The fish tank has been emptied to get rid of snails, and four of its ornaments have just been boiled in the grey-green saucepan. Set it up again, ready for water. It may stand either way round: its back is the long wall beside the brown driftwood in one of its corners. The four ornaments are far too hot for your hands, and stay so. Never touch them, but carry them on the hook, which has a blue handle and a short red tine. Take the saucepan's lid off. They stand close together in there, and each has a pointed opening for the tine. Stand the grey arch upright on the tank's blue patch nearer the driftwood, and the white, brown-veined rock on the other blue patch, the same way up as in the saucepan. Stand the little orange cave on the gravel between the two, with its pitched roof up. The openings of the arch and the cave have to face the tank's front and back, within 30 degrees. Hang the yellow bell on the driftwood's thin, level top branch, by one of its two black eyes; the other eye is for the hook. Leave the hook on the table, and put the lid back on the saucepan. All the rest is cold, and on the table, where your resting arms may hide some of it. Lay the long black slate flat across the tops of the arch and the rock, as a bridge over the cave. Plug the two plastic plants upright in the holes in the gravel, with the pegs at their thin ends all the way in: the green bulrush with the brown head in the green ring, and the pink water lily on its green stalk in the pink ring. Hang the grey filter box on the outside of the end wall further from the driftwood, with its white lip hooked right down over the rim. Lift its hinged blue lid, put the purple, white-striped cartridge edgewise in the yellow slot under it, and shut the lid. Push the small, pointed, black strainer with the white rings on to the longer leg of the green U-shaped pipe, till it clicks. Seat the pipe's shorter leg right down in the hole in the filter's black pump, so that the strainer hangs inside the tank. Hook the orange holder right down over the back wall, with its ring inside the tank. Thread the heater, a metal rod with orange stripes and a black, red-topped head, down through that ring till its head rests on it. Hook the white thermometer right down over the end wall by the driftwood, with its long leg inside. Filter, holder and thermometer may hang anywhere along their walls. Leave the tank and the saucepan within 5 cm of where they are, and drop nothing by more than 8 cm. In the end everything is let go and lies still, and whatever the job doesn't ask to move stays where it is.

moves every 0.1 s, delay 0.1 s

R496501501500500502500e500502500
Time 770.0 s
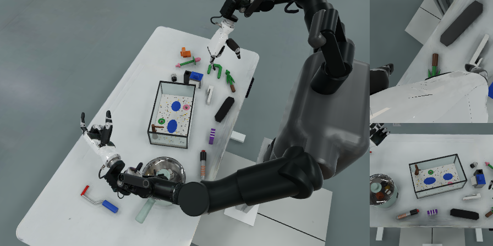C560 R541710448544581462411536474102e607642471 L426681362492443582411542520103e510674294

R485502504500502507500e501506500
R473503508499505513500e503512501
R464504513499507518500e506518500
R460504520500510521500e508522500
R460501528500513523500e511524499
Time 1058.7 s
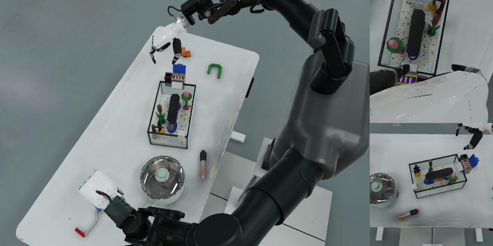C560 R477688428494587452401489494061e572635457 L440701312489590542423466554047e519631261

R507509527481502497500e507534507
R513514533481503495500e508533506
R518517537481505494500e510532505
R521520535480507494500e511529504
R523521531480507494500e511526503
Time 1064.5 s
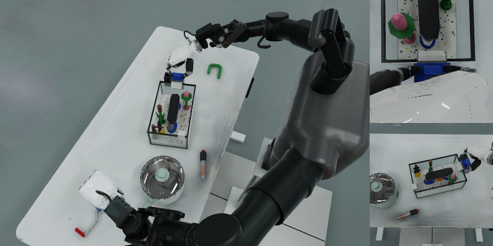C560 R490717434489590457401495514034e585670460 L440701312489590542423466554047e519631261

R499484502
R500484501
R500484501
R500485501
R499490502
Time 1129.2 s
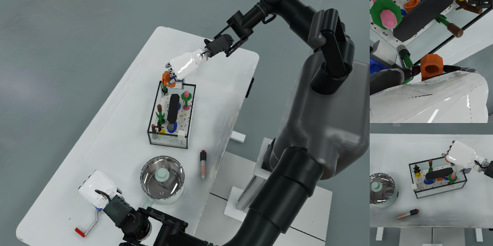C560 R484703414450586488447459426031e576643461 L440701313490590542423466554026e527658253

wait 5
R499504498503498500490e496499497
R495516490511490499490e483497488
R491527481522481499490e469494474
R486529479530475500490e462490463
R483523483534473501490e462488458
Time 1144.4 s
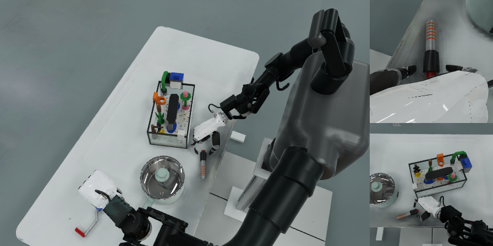C560 R518746359498567426400500504043e592699433 L440701313490590542423466554027e527658253

R500503499
R500503498
R500502498
R500502498
R500503499
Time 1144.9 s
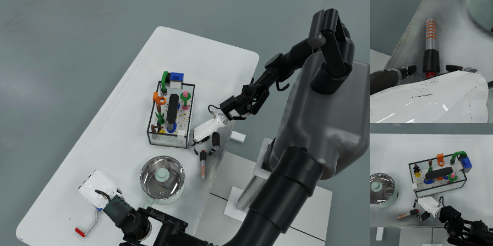C560 R518747358497567426400500504043e592699433 L440701313490590542423466554028e527658253

R501503499
R501502499500500500460
R500502499500500500460
R500501499500500500482
R500501499500500500482
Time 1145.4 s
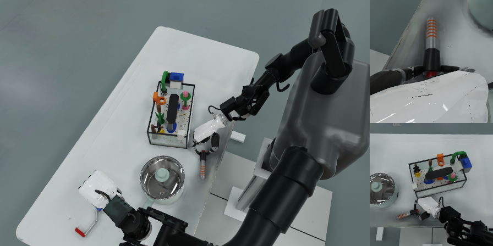C560 R518748358497567426400500504025e592699432 L440701313490590542423466554028e527658253

R500501500500500500482
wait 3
R501495503
R501490505
R500485506
R500485507
R500484507
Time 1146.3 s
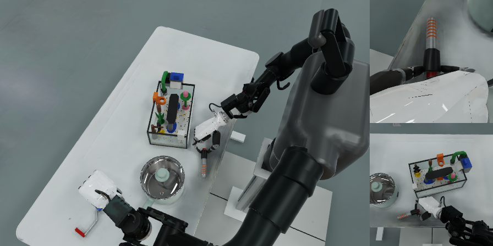C560 R519745359498567426400501504025e592698434 L440701313490590542423466554028e527658253

R499485507
R499485506
R499485508500499502490
R499485509501498503490
R499486510502498503490
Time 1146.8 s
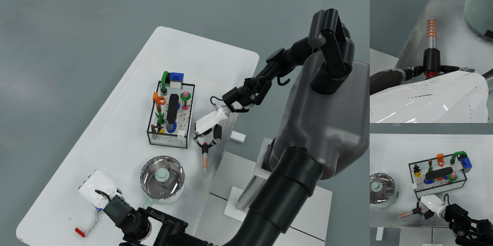C560 R519738363498567426400500503025e593697438 L440701313490590542423466554028e527658253

R499486510502498502490
R499486510502498502490e505498506
R498486509501499503490e506499505
R501490506500499502490
R500489508502497503490
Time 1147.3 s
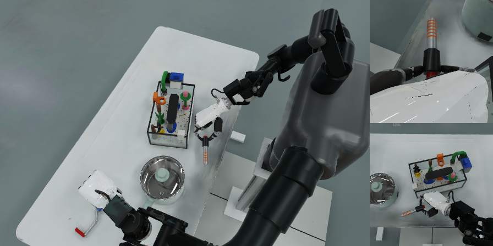C560 R519732367497569428400496500025e594695441 L440701313490590542423466554028e527658253

R499487509504495505490
R498485510505495507490e504496507
R498486510505495507490e505498506
R501490507503496504490
R499489508504496505490
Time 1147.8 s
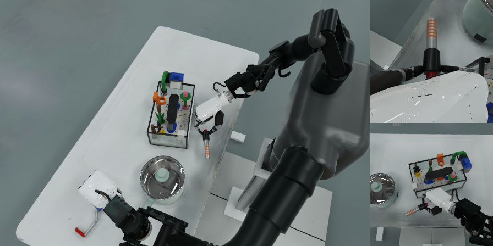C560 R520727371497574433401488491025e596693445 L440701313490590542423466554028e527658253

R497487509505495507490
R497486510505494507490
R498486510505494507490e504496507
R497490507503497505490e506501501
R500494505503497504490
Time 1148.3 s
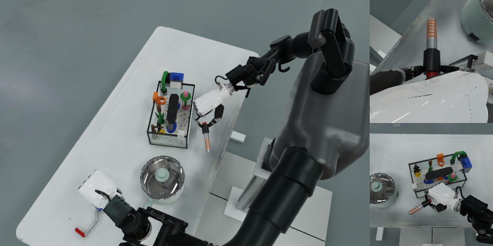C560 R518721376495579439404480482025e596690449 L440701313490590542423466554028e527658253

R499490507504495506490
R497486510506494507490
R496488509506495507490
R495487509505495507490e501493507
R496487509505494507490e501492508
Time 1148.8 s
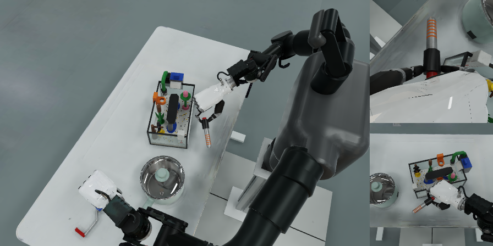C560 R518717379492584446408473472025e596687452 L440701313490590542423466554028e527658253

R497487510506494508490
R497489508506495507490
R496489508505495507490
R495487508506494507490
R494486510507494508490
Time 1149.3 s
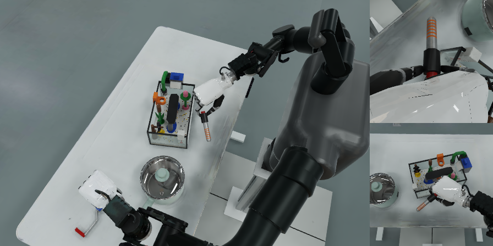C560 R517712383487587453415466460025e597682456 L440701313490590542423466554028e527658253

R495488508505495507490
R495489508505495507490
R495488508506495507490
R494487509507494508490
R495489507505495507490
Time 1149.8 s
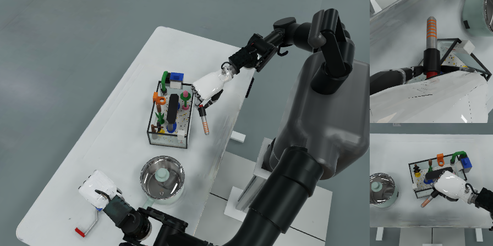C560 R514707387481590461423462448025e596677460 L440701313490590542423466554028e527658253

R494490508505496506490
R493489509507495507490
R492487509507494508490
R493489507505496507490
R493490508506496507490
